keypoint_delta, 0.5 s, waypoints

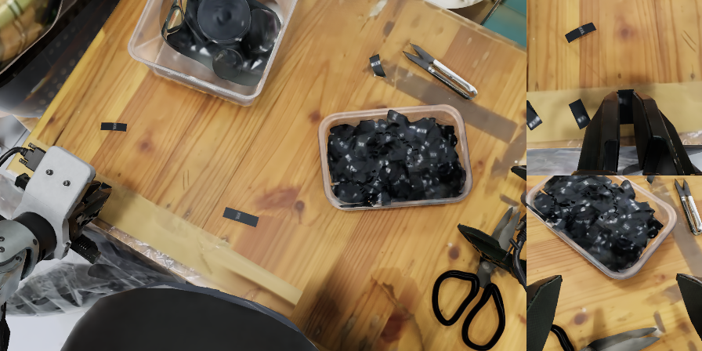R 244 631 112, -53 66 54, 72 1 70, 82. L -188 686 134, 37 74 56, 84 0 -55, 10. Camera 723, 0 98 22, 100 0 0

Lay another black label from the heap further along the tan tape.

R500500500496500496503501503 L499501496492504500508504490
